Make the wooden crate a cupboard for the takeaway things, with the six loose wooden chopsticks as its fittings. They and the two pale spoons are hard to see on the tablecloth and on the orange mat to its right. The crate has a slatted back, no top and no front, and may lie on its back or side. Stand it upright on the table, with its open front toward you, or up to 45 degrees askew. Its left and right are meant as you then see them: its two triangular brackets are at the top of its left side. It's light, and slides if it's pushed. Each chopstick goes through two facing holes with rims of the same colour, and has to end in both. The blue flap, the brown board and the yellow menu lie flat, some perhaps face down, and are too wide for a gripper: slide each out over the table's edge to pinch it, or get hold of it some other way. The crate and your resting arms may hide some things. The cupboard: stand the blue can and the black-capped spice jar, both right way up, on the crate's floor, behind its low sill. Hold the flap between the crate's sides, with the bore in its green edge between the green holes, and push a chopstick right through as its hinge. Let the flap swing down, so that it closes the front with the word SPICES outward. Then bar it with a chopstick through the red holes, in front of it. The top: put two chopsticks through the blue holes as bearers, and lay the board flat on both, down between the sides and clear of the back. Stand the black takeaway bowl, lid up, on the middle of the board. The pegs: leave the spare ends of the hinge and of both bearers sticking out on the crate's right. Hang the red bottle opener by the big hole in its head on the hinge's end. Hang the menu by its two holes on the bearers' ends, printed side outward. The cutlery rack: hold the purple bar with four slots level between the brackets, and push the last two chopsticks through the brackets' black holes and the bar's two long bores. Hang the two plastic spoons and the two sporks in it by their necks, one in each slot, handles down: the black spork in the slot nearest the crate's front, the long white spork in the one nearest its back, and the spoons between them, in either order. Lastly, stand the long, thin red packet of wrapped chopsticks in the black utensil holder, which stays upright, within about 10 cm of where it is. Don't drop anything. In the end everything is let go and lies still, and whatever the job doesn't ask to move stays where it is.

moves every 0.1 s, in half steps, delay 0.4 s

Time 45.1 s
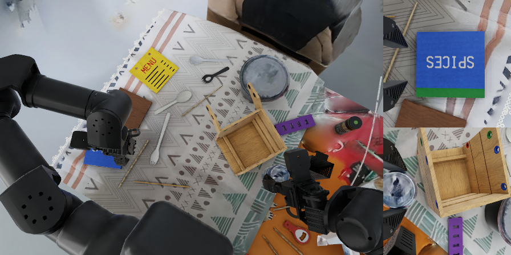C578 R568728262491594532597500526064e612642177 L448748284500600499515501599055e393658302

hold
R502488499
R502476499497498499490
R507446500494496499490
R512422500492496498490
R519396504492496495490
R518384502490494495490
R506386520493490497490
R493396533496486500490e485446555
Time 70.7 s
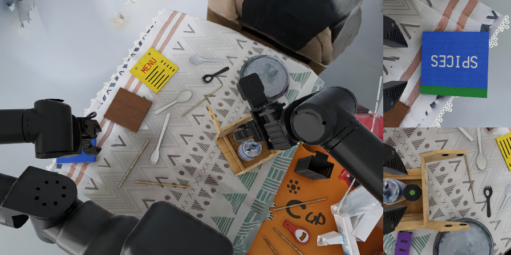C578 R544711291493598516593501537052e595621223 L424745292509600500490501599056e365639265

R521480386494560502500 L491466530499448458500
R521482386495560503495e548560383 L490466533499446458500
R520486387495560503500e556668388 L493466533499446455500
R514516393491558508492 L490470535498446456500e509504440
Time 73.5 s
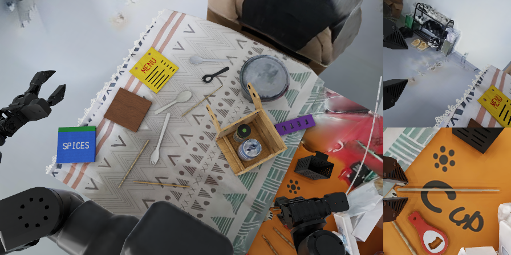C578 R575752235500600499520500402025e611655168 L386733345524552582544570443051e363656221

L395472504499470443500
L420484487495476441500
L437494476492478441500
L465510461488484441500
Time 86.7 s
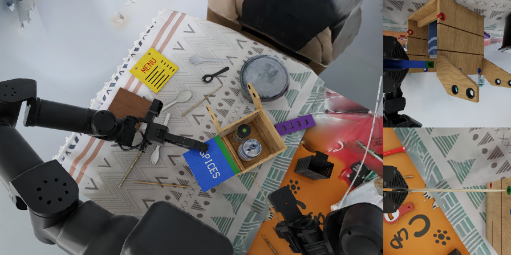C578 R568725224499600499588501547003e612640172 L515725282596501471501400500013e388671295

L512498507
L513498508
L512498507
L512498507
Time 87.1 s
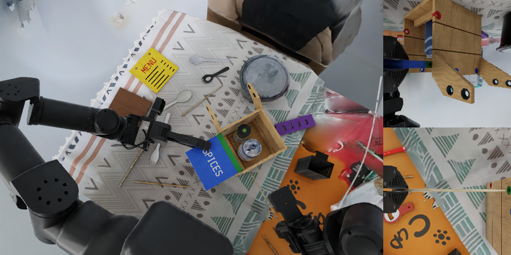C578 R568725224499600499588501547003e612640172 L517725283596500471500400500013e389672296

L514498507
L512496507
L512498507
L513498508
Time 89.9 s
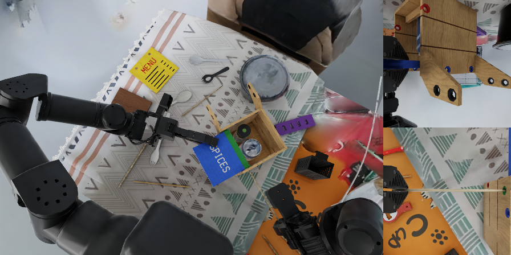C578 R566724227500600499588500548003e612639176 L522724286596500470500400500013e393674298

R495502510
R495502510e498484516
R497500507e499486510
hold
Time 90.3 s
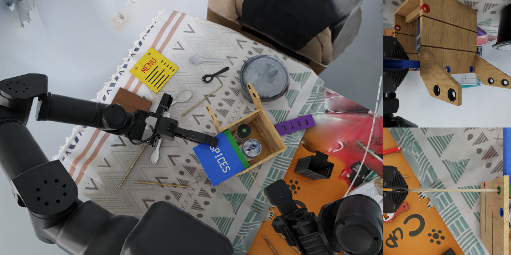C578 R565724229500600499588500548003e612637179 L522724286596500470500400500013e393674298

hold
hold
hold
R499500503 L499500498
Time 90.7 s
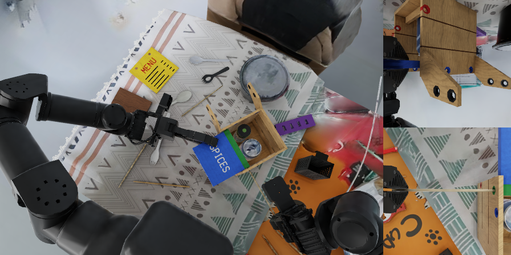C578 R565724230500600499588501547003e612636181 L522724286596500471500400500013e393674298

R495500508
R489500519
R485502529
R482502535
R478502540
R478502543
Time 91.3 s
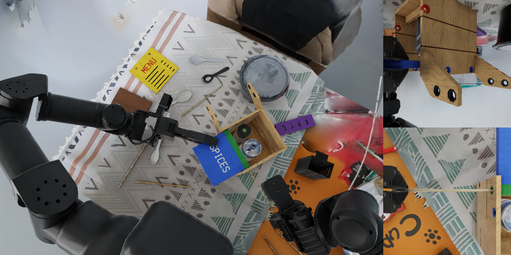C578 R563724232500600499588500547003e612635184 L522724286596500470500400500013e393674298

R478500543
R477500541
R477502541
R476502544
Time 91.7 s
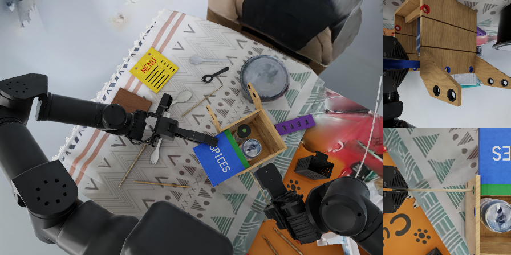C578 R560724240500600499588500547003e610632193 L522724286596500471500400500013e393674298

R476502544
R479500537
R481500534
R485502524
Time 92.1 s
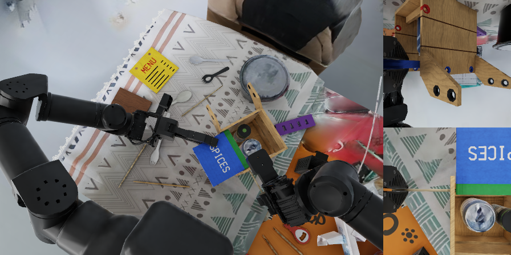C578 R555724248500600499588500547003e608630204 L522724286596500471500400500013e393674298

R489502517
R495502508
R498500504
hold
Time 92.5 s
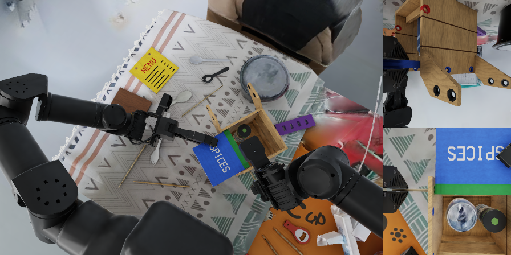C578 R551724255500600499588500548003e605629211 L522724286596500471500400500013e393674298

hold
R499500503 L500502500
R497502507 L502502499498498501490
R495502508
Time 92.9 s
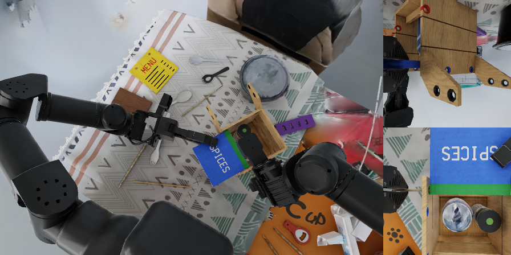C578 R551724255500600499588500547003e604628213 L522724286596500471500400500013e393674298

R495500508
R495500510
R493500512
R493500512
R493500512
R493500512
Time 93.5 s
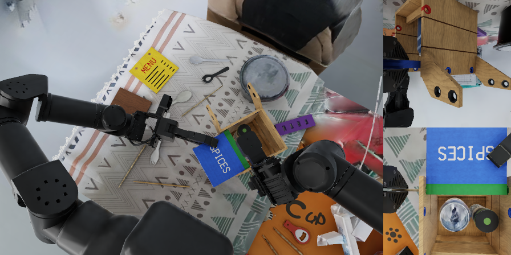C578 R550725257500600499588500548003e603628214 L522724285596500471500400501013e393674298

R493500512
R495500508
R498500504
hold
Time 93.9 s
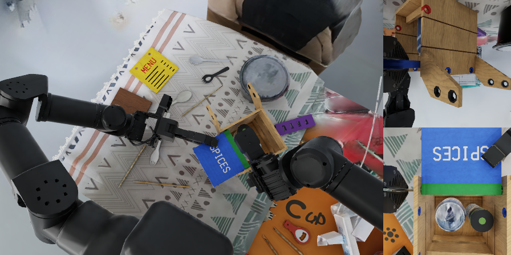C578 R549725259500600499588500548003e602628216 L522724285596500471500400501013e393674298

hold
R498500501500502500514
R498500501500500500505
R500500500500500500514
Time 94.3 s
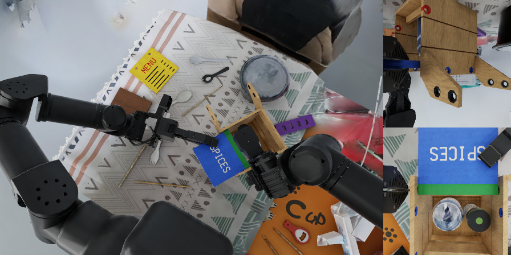C578 R549725260500600499588500548003e602628217 L522724285596500471500400501013e393674298

R501500497500500500510
R501500497498500501509
hold
R505484492
R506466487
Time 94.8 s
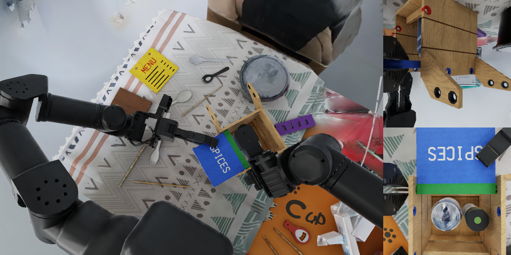C578 R548724260500600499588500547015e602628217 L522725285596500471500400501013e393674298

R512460482
R515464476
R513478480
R508486487
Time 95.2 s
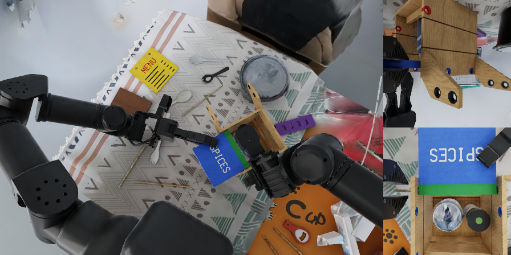C578 R549722259499600498589502546019e602627215 L522725285596500471500400501013e393674298

R505494490
R503498493
R502500496
R502500496
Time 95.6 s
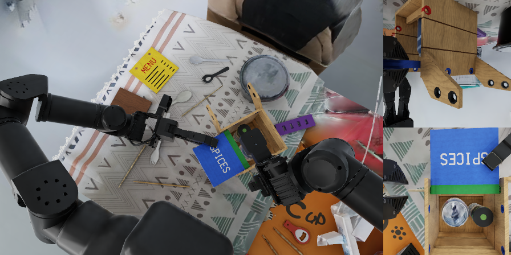C578 R551716256499600499588501547019e603624211 L522725285596500471500400501013e393674298

R502500496
R502500496
R502500496
R502500496
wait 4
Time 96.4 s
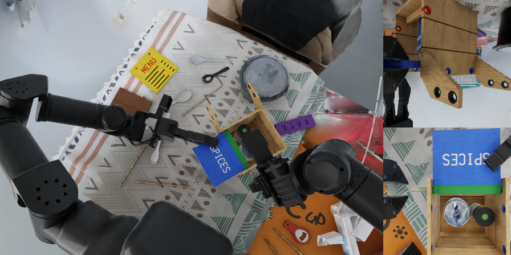C578 R551716255499600499588501547019e603623210 L522725285596500471500400501013e393674298

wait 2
L500500500502500499514
L500500500502500499508
L500502500500500500516
L500502500500500500511
L494510494509506499515
L486520490519510500510
L487534487532518498520
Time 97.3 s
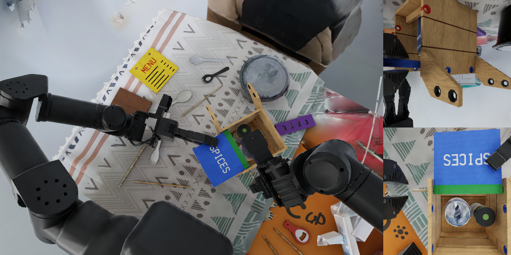C578 R551716255499600499588501547019e604623210 L522724285596499471500400501022e393674298

L489544483543524496516
L501550490546526494519
L507550496544526495512
L507542507540522496507
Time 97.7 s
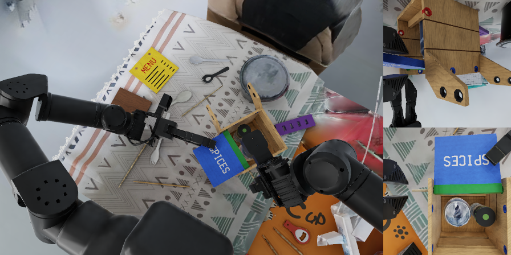C578 R551716255499600499588501547019e604623210 L520728283593502464498401487038e395674299

L503536515534520494500
L486520530517510496500
L472506545e490500495
L469504544e483498492
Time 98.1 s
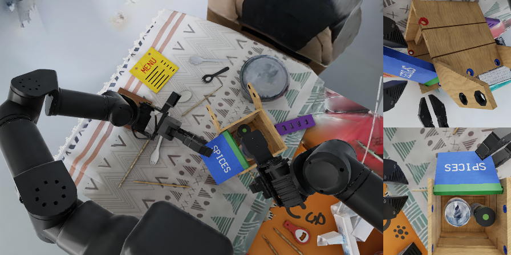C578 R551716255499600499588501547019e604623210 L520737281585513449488410458056e400676302

L476502537
L485502521
L489504517
L495502508
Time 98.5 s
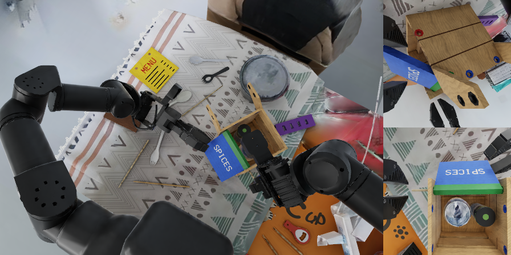C578 R551716255499600499588501547019e604623210 L516739288583515446484414452057e401676302

L499502506
hold
hold
R505504490501500502500 L494502502507506500500
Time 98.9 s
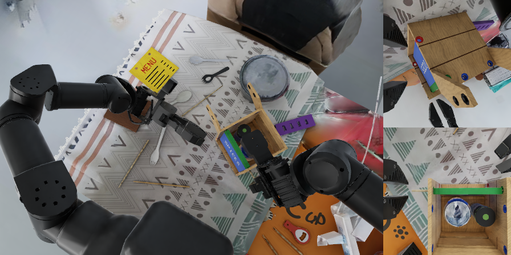C578 R551716255499600499588501547019e604624210 L514739291583515446484414452057e400675302

R510506479500502504500 L491502501511510498500
R523514451499506513500 L482502502520522494500
R533520429499510520500 L473506499528532491500
R543524408499514524500 L467504505536540489495
R548526397500514526500 L462506503540546488495
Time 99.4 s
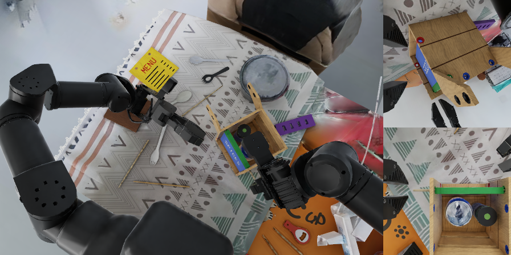C578 R553716253498600499589502546019e606626204 L512739291581516444482416449057e401675303

R550528394499514527500 L463504505542546487493
R551528395499516527500 L462504503542546487495
R552528397500516526500 L461504502540546488493
R553528394501514523500 L461504502539548487495e508494505
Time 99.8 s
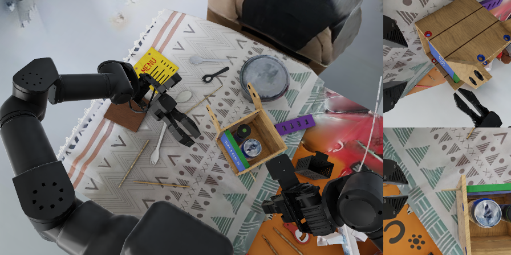C578 R561721236483598499590516540019e610636180 L505740290563527427459432439054e404673305

R553532387501506513500e396528329 L461504502541548486494e504496502
R557538370500500504500e372486328 L465502501541546486500
R557548349501486487500e355438334 L463500498541548486494
R557554327498472471500e340394353 L462498501541548486495
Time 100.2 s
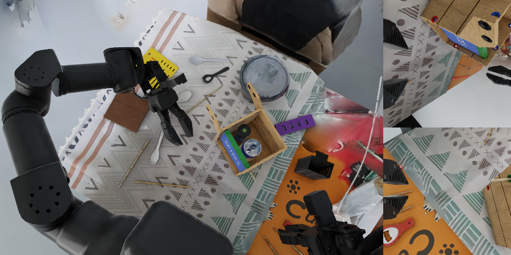C578 R571727217467594500589532533019e604647149 L495741290539546420432455441047e407670307

R550560315492460455505e341358386 L458500498539548487494
R537562321491454446505e356338432 L458502498539550487500
R511560362490464463500e413372476 L460502497540550488494
R487556406491480482500e474426507 L460500497539548487495
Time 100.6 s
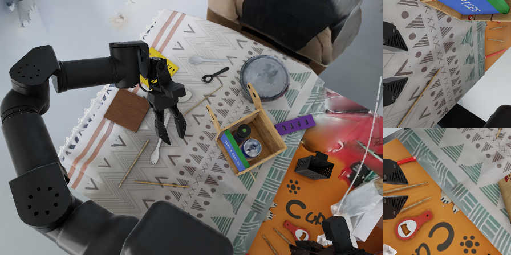C578 R581735204471596506590525537019e587643128 L487743291517567428411479459041e406667308

R492546458496492493500 L459500496539550487494e469492485
R490538480 L459502496539550487500e465496482
R498526497 L464500492538550485494
R500516496 L462500493539548487495
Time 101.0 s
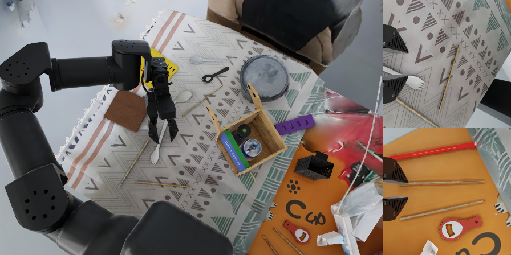C578 R589746180501600501582499558023e570626117 L478744292501585448401495489035e403663307

R501508497 L462500493539548487494
R502504499 L461502492537548488500
L470514491527536490500
L481524489517526494500
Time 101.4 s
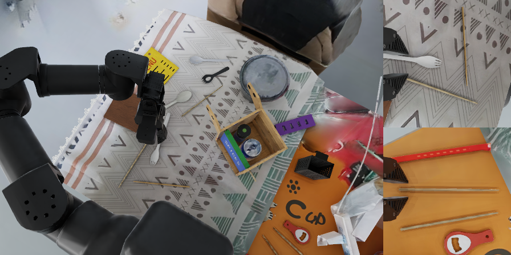C578 R587751178500600499582501558023e572625119 L469745293496597477403502525029e396661304

L487532492506514498500
L495534489
L497528495
Re506492506 L497518495
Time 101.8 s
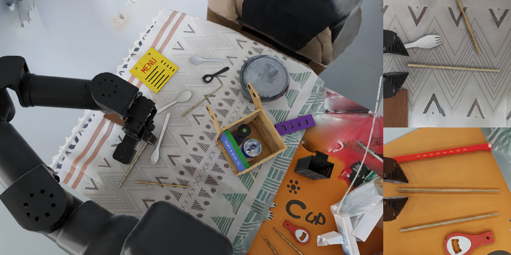C578 R587752178500600499581501558023e573625119 L463747294500600500413500550026e390660300

Re506492506 L498510497
L501506497
L501504497
L501502497
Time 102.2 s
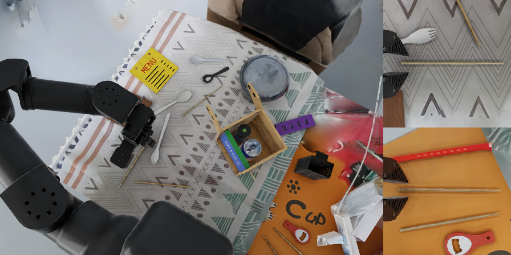C578 R587752178500600500582500558023e573625119 L463752292500600500414500551026e389661299

L500502496
L500502496
L500502496
L498502497
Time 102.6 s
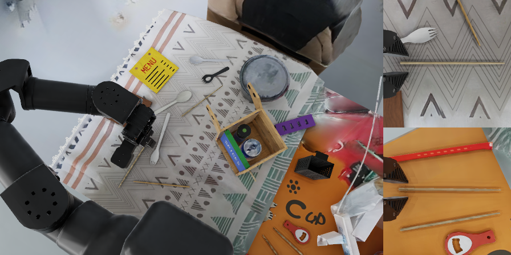C578 R587752178500600499581501558023e573624120 L463753292500600500414500552026e390661299

L498502497
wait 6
L501504497
L501510494503498501500
L502508492
L502508492
L502510499
L502512499
L501510502
L500510500
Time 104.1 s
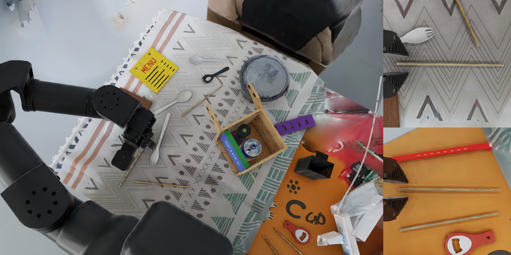C578 R587752178500600499581501558023e573624120 L463754291500600501414499551026e390662299

L501508502
L500508500
L501506502
L503506501
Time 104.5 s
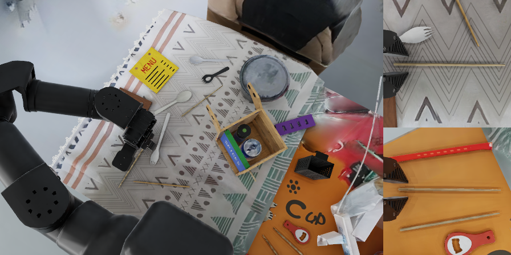C578 R587752178500600499581501558023e573624120 L463756291500600501414499551026e390662300

L503506501
L501506502
L501506502
L501506502
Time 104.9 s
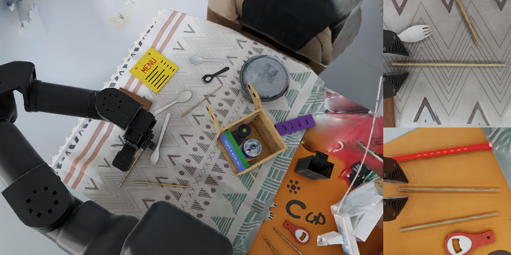C578 R587752178500600499581501558023e573624120 L463758291500600501414499551026e390663300

L500500500
hold
L500498500
L500496500
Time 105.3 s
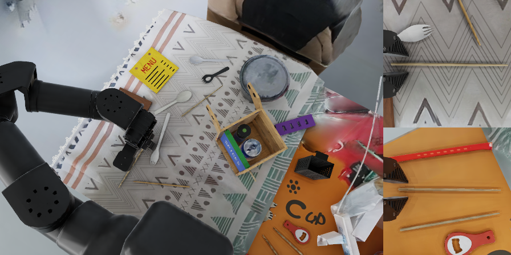C578 R587752178500600499581501558023e573624120 L462758291500600501414499551025e391663300

hold
L500498500500500500474
L501498502500500500474
L501498502500500500482
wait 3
L501480502
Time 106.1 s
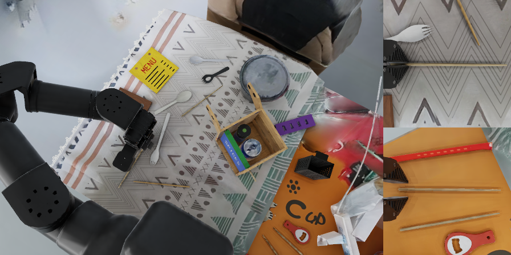C578 R587752178500600499581501558023e573624120 L462758291500600501414499551004e390663300

L501460502
L502434503
L504418502
L506446506
L506482506
hold
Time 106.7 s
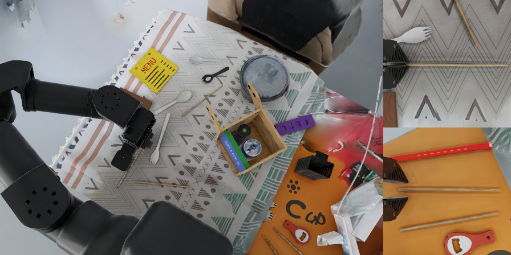C578 R587752178500600499581501558023e573624120 L462751290499600500414499551004e389661299

hold
L507496507501496494497
L516492514500490488497
L535480532501480476497
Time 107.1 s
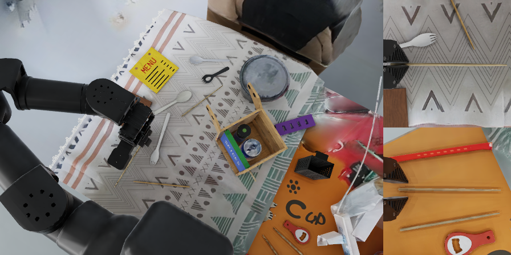C578 R587752178500600499581501558023e573624120 L463744291500600501414499551004e387659298

L549472549500470467497
L560466566502462458497
L567464574500458452497
L564476580501456450497
L560488585501454450497
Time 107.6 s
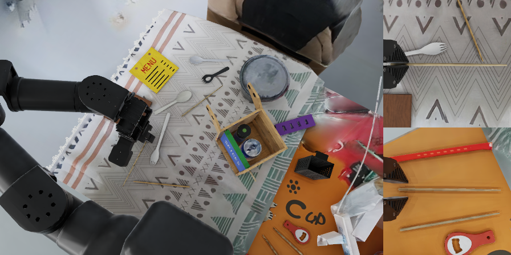C578 R587752178500600499581501558023e573624120 L469741296516599501409514539004e383657294

L550510584498456453497
L545526588498458453497
L539546594497456454497
L536560596496456453497
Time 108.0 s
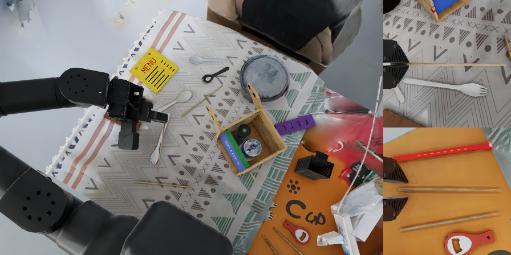C578 R587752178500600499581501558023e573624120 L484734312550586511413549511004e377655288

L533560576496464460497
L526558559497468469497
L525538524499480479497
L520528494498490489497e513532506
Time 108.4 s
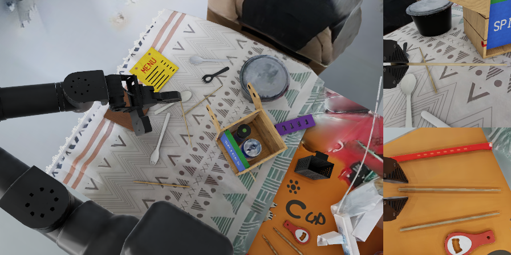C578 R587752178500600499581501558023e573624120 L496739333572562530439578486004e378658289

L516514480498496497497e506524498
L517506475
L513500480
L509500485
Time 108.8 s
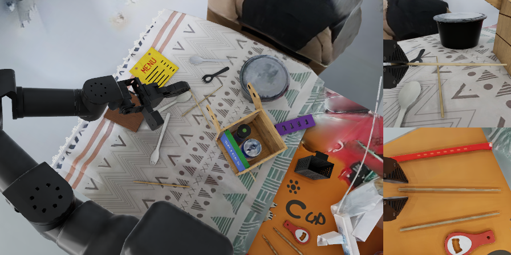C578 R587752178500600499581501558023e573624120 L501747340576550542456587477004e383664293

L503502493
L502502496
L502502496
L502502496
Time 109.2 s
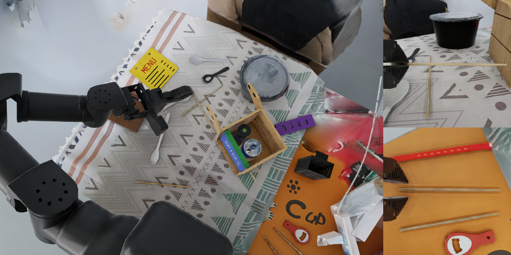C578 R587752178500600499581501558023e573624120 L503747337576550542456587476004e384666293

L502502496
L502502496
L501502497
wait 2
L503504493
L507506488499500498497
L508504490
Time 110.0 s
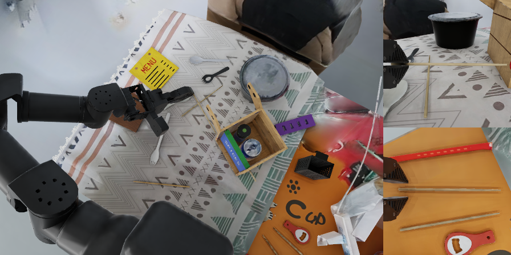C578 R587752178500600499581501558023e573624120 L503747336576550542456587476004e384666293

L502502496
hold
hold
L501500497
L502500496
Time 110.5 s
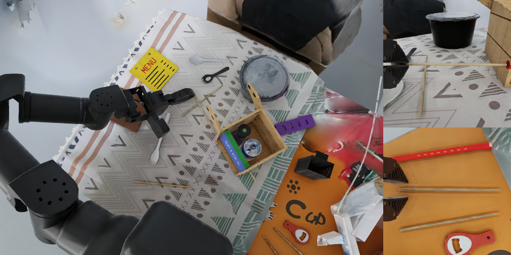C578 R587752178500600499581501558023e573624120 L504748335576550541456587476004e385667294

L505502492
L503502491
L505502490
L505500490
L505500492
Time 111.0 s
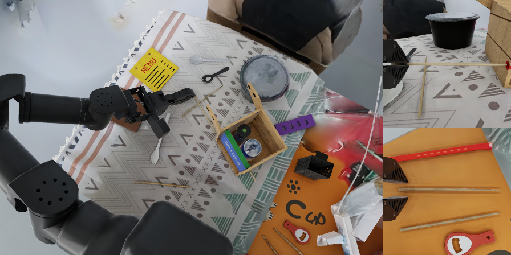C578 R587752178500600499581501558023e573624120 L504748335576550542457587476004e385667294

L502502496
hold
hold
hold
